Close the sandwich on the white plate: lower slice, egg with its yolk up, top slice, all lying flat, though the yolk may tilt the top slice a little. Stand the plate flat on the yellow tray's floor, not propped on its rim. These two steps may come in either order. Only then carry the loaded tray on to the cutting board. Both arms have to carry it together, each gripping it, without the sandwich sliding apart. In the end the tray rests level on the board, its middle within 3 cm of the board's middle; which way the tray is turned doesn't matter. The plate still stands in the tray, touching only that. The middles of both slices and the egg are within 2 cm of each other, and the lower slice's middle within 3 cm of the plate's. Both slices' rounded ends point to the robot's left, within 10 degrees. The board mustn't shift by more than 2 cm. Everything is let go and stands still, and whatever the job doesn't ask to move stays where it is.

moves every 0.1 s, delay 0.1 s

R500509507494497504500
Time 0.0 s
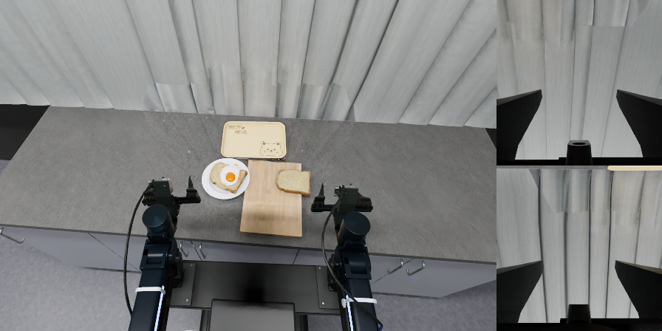C555 R563684361504512599400500504084 L439679366502509600400508501084

R499517515488495508500
R496519519486492511493
R495513520488492512493
R496514520488492512493
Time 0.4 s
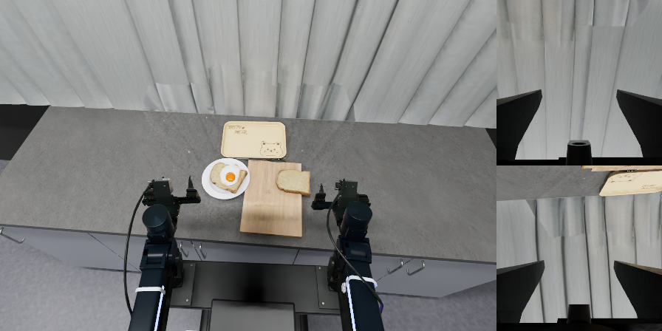C555 R563692366497530595400491500080 L439679366502509600400508501084

R497515521487492511500
R497516521487492511494
R497516520487492511500
R496518520486492511494
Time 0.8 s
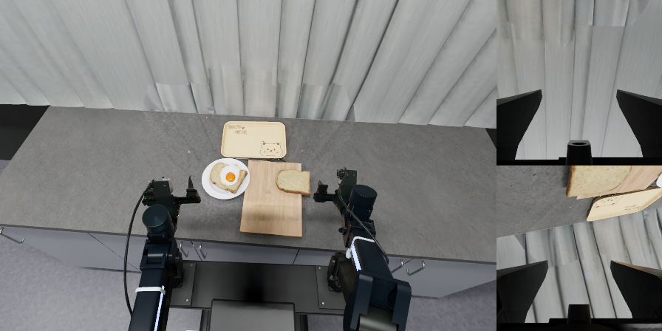C555 R562700373483547587403476495072 L439679366502509600400508501084

R496519520485492511500
R496521518484492511495
R497522517484492511500
R496523516484492511494
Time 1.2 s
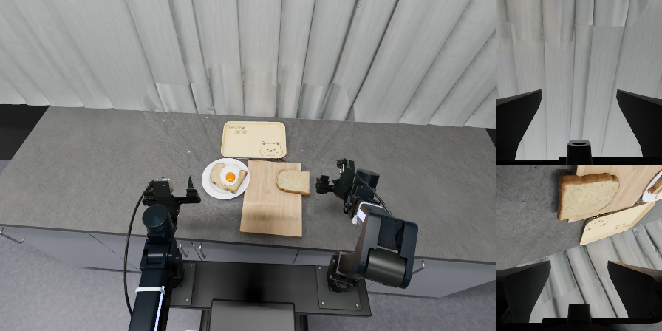C555 R562707381469560574408461493066 L439679366502509600400508501084

R496523516484492512500
R496523515483492512494
R496523515483492512500
R495524514483492512495
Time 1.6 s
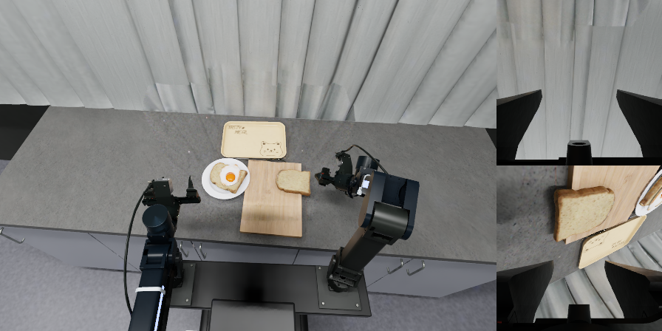C555 R561715388454568557415447494059 L439679366502509600400508501084

R495524513483492512500
R494525512482492512495
R494525511482492512500
R492527506482492512500
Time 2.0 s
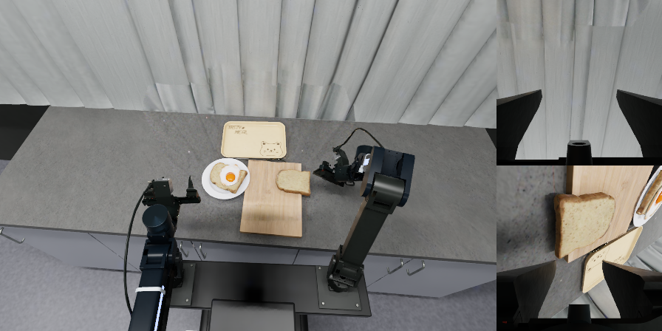C555 R561724395441571538423436499053 L439679366502509600400508501084

R490525501484493511500
R490521498487494510500
R491516497490496508500
R492514496492497507500
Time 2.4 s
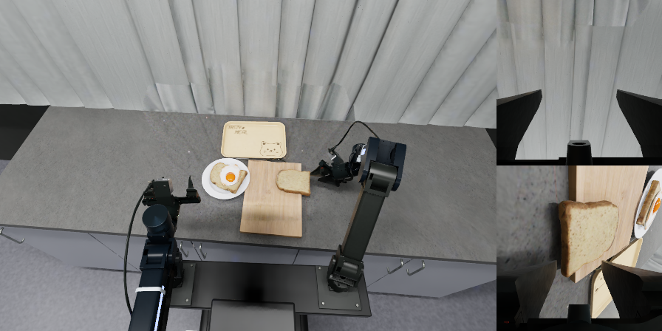C555 R559732398431569522430429505052 L439679366502509600400508501084

R493512496493497505500
R493511496494498505500
R493510496495498505500
R494510496495498505500
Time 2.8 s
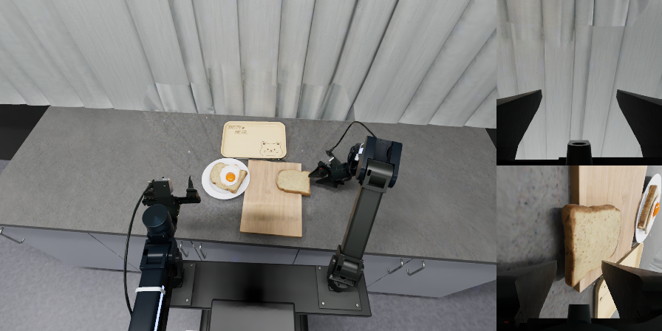C555 R558736398428567516433426508052 L439679366502509600400508501084

R494509496495498504500
R494508495495498504500
R494505495496499503500
R496503496497499503500
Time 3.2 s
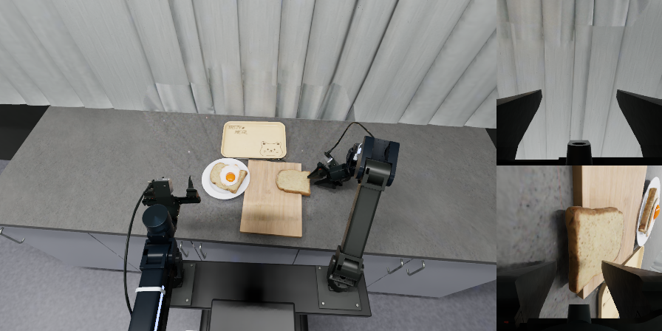C555 R557738398426566512435425509052 L439679366502509600400508501084

R496502496497500503500
R496502496498500502500
R496503496497500502500
R497503496497500502500
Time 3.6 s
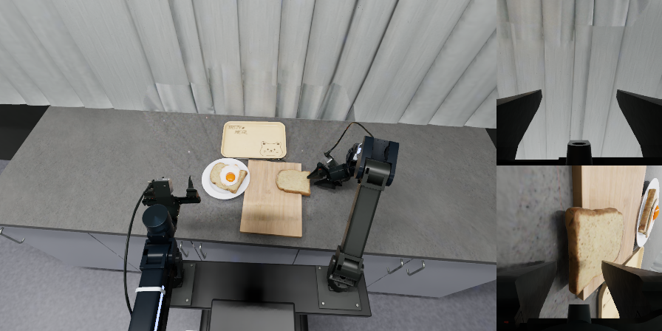C555 R557738398426566512435425509052 L439679366502509600400508501084

R497502497
R498501498
hold
hold
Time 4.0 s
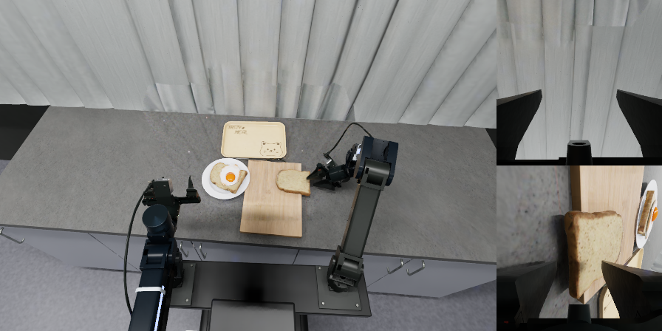C555 R557739397425565511436424510052 L439679366502509600400508501084

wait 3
R500503500
R500506500
R500506500
R501506501
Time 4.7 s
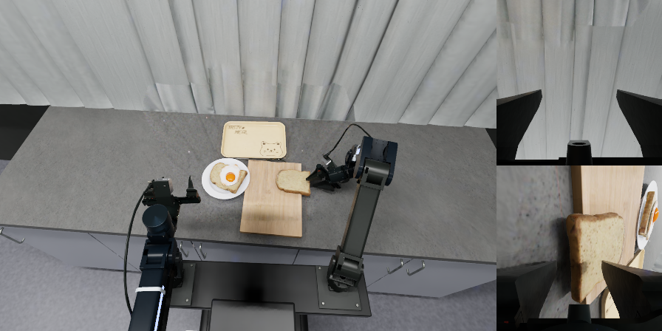C555 R556740397424565510436424512052 L439679366502509600400508501084

R501507501
R501506501
R501506501
R501507502
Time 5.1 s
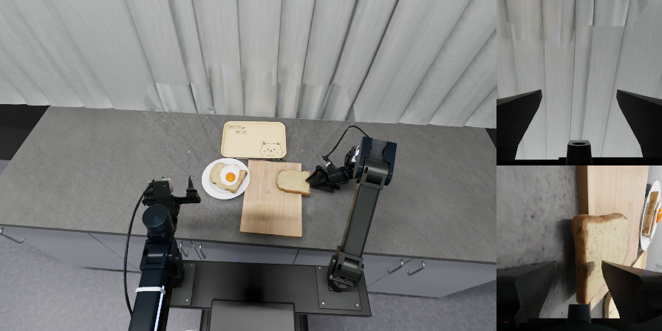C555 R556742397424565510436424512052 L439679366502509600400508501084

R501506502
R502508501
R503511500
R503512499501499497500
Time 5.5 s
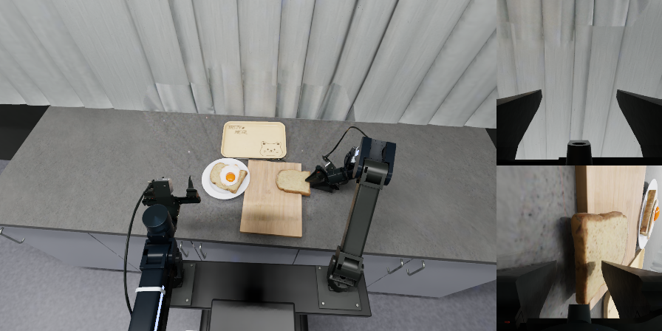C555 R555742397422562511439422511052 L439679366502509600400508501084

R500500500500500500500
R500500500
hold
R501502499
R494501501
R487500502
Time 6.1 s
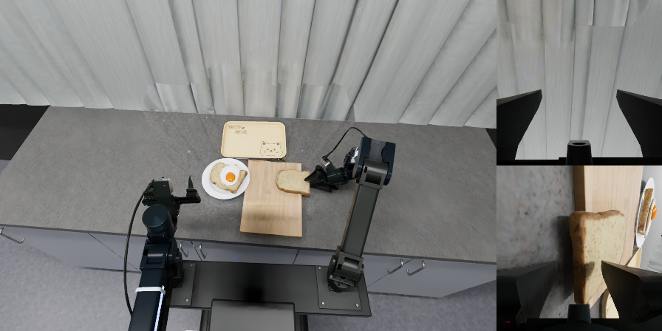C555 R555742398421561511440421512051 L439679366502509600400508501084

R482500503
R483500503501500499500
R489500503
R493500503
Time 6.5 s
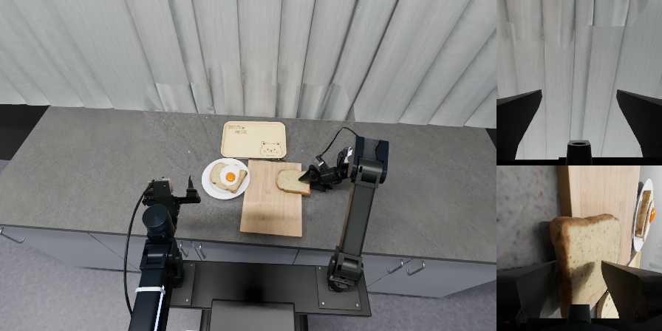C555 R548742398422561510440421512051 L439679366502509600400508501084

R497500502501501499492
R500499502501501499492
R502497501501500499472
R503495501501500500476
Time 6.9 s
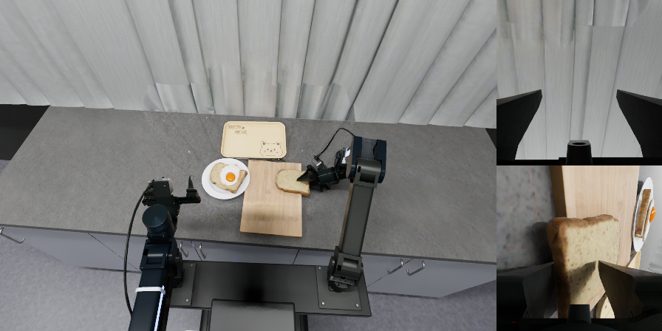C555 R547742398421561511440421512040 L439679366502509600400508501084

R505492501501500501474
R505492499501499502479
R506486498501499505484
R507481497502499508488
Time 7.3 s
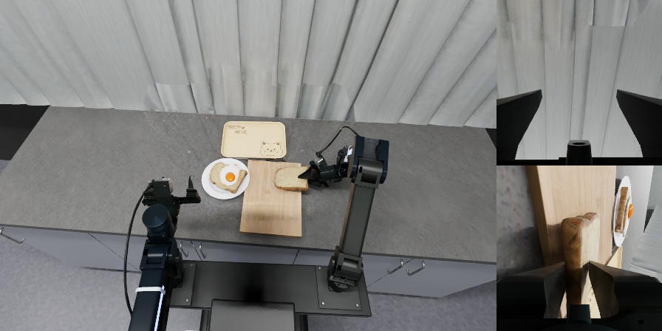C555 R545735400415551513450414510019 L439679366502509600400508501084

R507475496502499511491
R501467497503499516493
R497474499502499512493
R498487500502500506493
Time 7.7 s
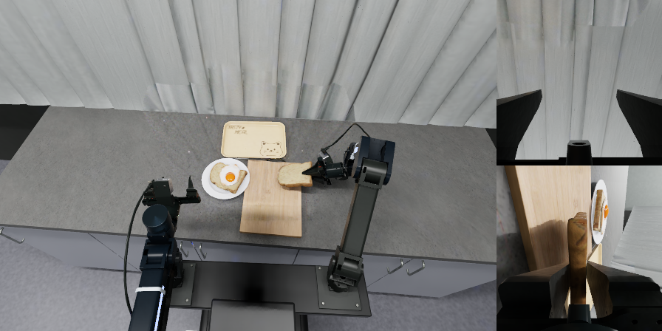C555 R547726399409539514462408509015 L439679366502509600400508501084

R500497500
hold
hold
hold
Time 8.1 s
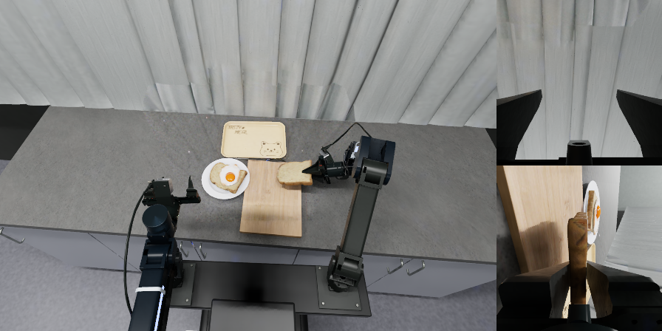C555 R547725399408537514464407508015 L439679366502509600400508501084

hold
hold
hold
R488495501500501500490
